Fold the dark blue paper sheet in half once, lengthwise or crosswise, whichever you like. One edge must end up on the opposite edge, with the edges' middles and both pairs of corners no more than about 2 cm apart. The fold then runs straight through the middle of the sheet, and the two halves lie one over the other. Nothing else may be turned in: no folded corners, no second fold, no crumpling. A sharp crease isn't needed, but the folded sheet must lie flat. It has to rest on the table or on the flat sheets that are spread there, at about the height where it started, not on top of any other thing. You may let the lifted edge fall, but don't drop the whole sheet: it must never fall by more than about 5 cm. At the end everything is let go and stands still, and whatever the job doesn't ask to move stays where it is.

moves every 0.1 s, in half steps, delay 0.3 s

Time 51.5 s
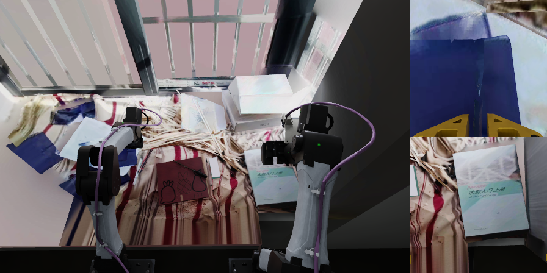C555 R557659344502589545600497499093 L413727397459585534591538516009

L498494507
L498494505
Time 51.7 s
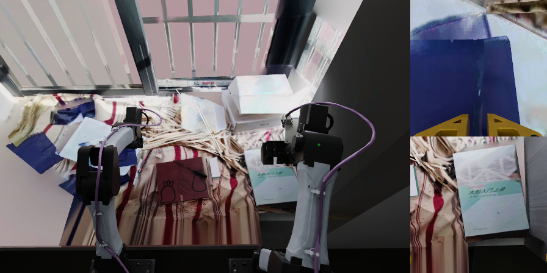C555 R557659344502589545600497499093 L413727397459584534591538516009

L497496503
L499496503
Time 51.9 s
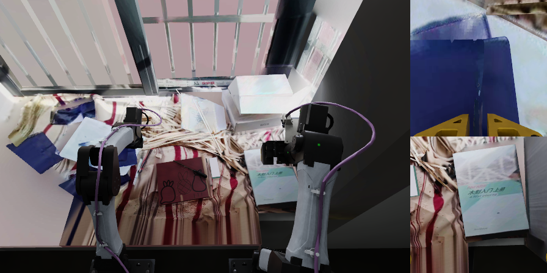C555 R557659344502589545600497499093 L413727397459584534591538517009

hold
hold
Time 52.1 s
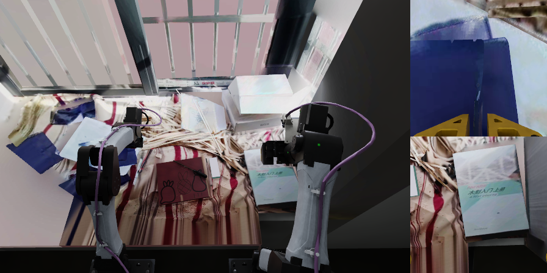C555 R557659344502589545600497499093 L413726398458584535591538517009

hold
hold
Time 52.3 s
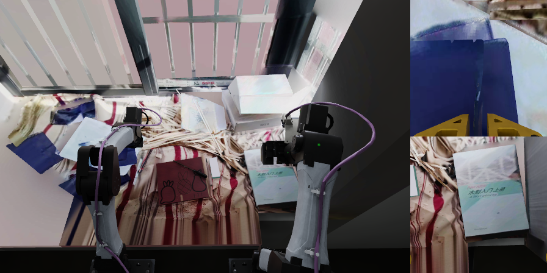C555 R557659344502589545600497499093 L413726398458583535591539518009

hold
L507500502
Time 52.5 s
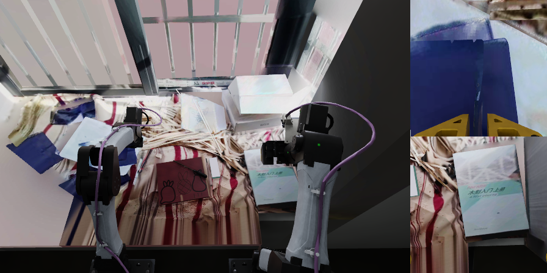C555 R557659344502589545600497499093 L413726398457583535590539518009

L513502501
L518502504
L514502503
L512504504
L510502505
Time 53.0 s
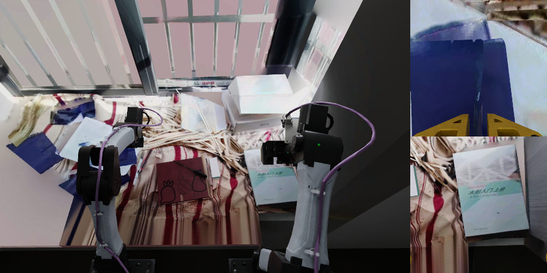C555 R557659344502589545600497499093 L414726398457583536590539518009

L508500504
L506496504
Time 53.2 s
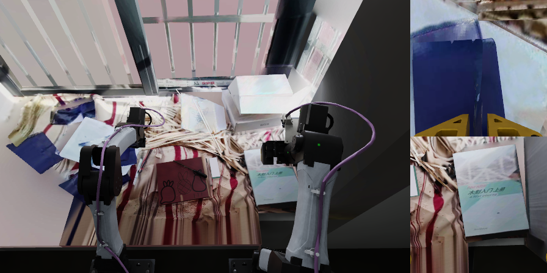C555 R557659344502589545600497499093 L416727398458583536591539517009

L501494504
L500494504
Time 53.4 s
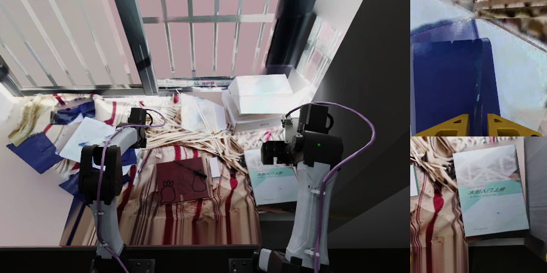C555 R557659344502589545600497499093 L417727398458583535591539517009

L500494504
L500494504
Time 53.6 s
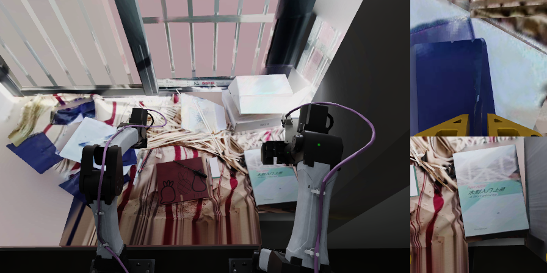C555 R557659344502589545600497499093 L417728398458583535591539517009

L500494504
L499494503
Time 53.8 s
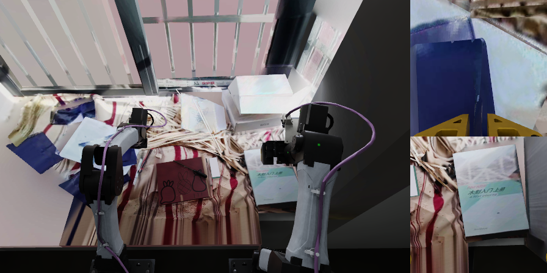C555 R557659344502589545600497499093 L417728398457583535591539518009

hold
hold
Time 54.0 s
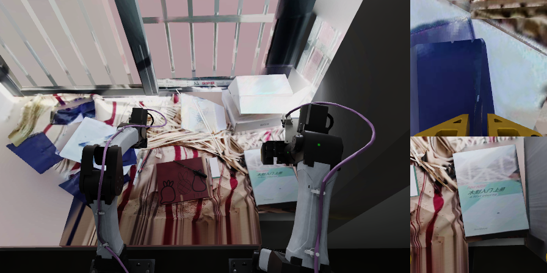C555 R557659344502589545600497499093 L417727399457583536590539518009

L498502494
L499502496
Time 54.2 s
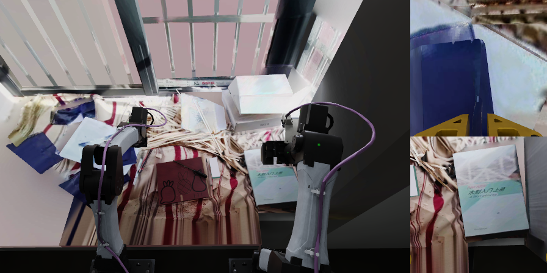C555 R557659344502589545600497499093 L417727399457583536590538518009

hold
hold
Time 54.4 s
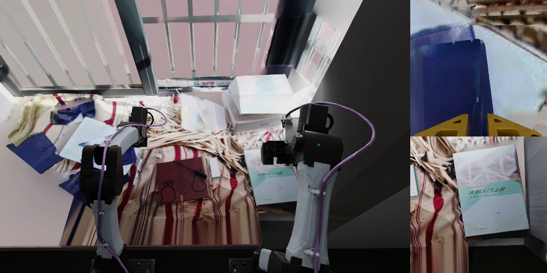C555 R557659344502589545600497499093 L417727399457583536590539518009

hold
L500500500498500501518
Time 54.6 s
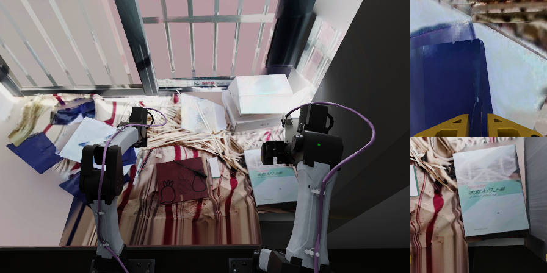C555 R557659344502589545600497499093 L417727399457583536590539518009

L500500500500500500518
L500500500501500502515
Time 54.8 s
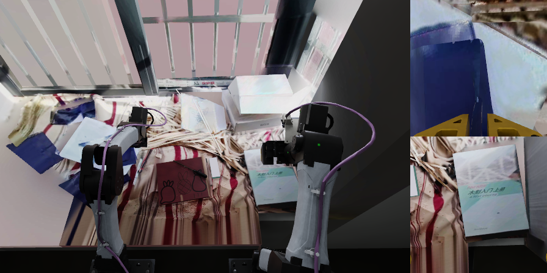C555 R557659344502589545600497499093 L417727399457583535590539518009

hold
hold
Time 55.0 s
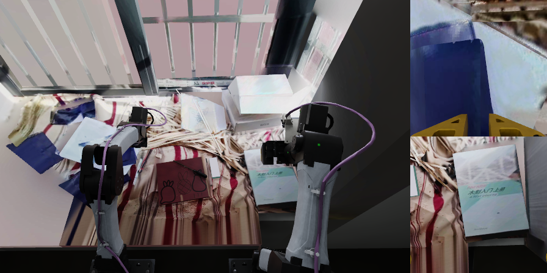C555 R557659344502589545600497499093 L417727399457583535590539518018

hold
L500472496502500493513
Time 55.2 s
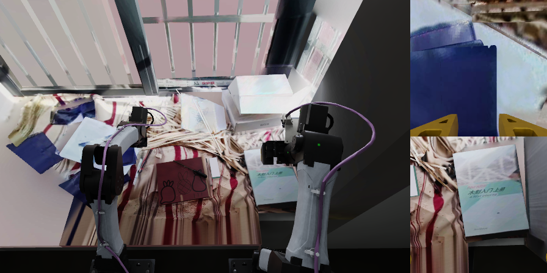C555 R557659344502589545600497499093 L417727399457583535590539518025

L500442494503500484513
L497404480504500477519
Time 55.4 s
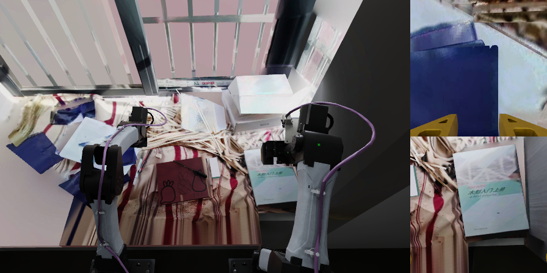C555 R557659344502589545600497499093 L417727399457583535590539518025

L498364473510502471512
L489338455513500467519
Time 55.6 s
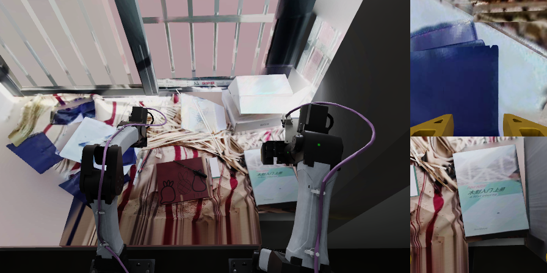C555 R557659344502589545600497499093 L417727398457583534590539518035

L492366467515500473513
L493380453511502472507
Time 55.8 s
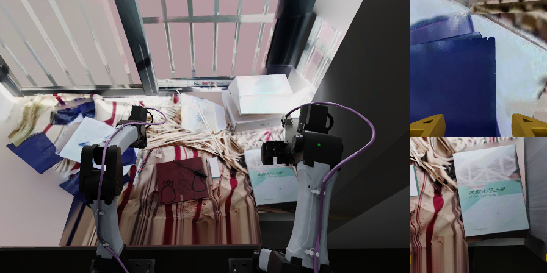C555 R557659344502589545600497499093 L417724397460586532592537516047

L498408443505504474508
L493414430503504473508
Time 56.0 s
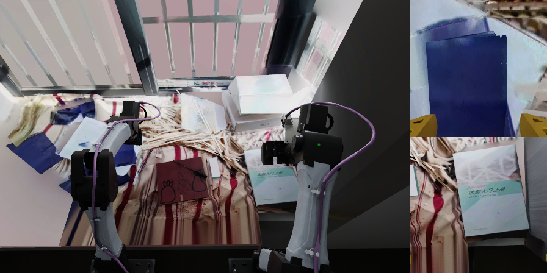C555 R557659344502589545600497499093 L416713394465587535593531519059

L495426446506504481500
L503450463505506485500
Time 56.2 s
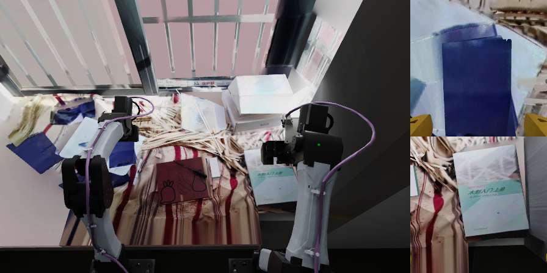C555 R557659344502589545600497499093 L415706392468587537594526520064

L512478476500508489500
L512494481498508490500
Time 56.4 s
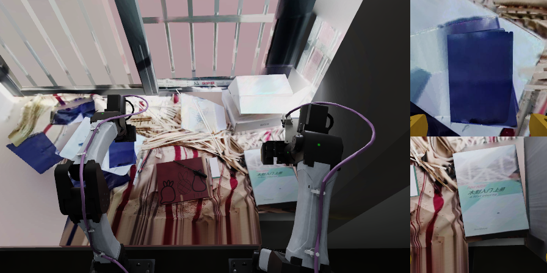C555 R557659344502589545600497499093 L413701388471588537595522521069

L511494483499506492500
L510492486499506492500
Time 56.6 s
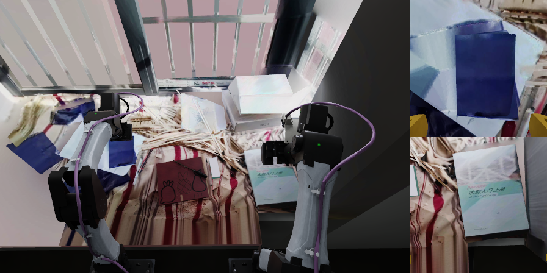C555 R557659344502589545600497499093 L412697387472588539595520522069

L506488487502506493500
L502482493505504496500
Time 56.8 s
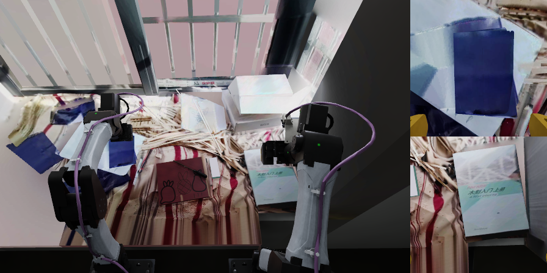C555 R557659344502589545600497499093 L413697386474589538596519522069

L499484496
L500490500
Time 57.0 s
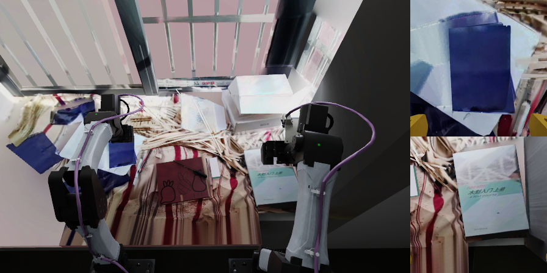C555 R557659344502589545600497499093 L414698385476590537596518520069

hold
L499506503
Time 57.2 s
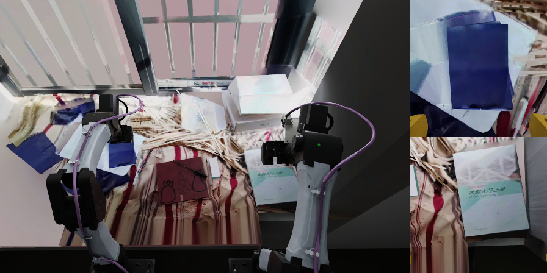C555 R557659344502589545600497499093 L414697384477590538597516519069

L499504503
L500502504
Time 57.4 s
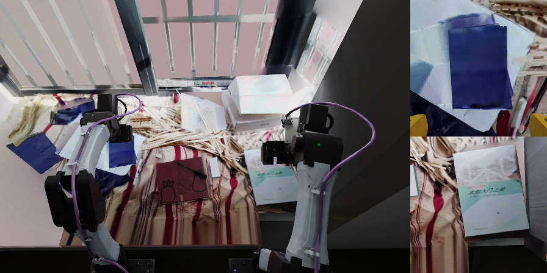C555 R557659344502589545600497499093 L414696384478589539597516519069

L500502504
L500502504
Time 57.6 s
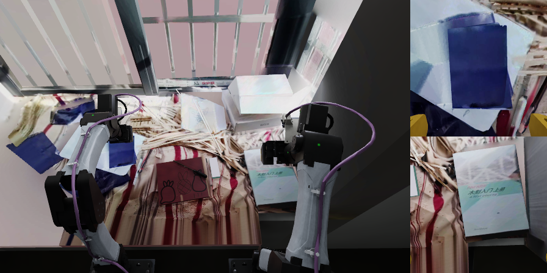C555 R557659344502589545600497499093 L414696384478589539597516519069

L500502504
L500502504
L500502504
L500502504
L500502504
L500502504
L500502504
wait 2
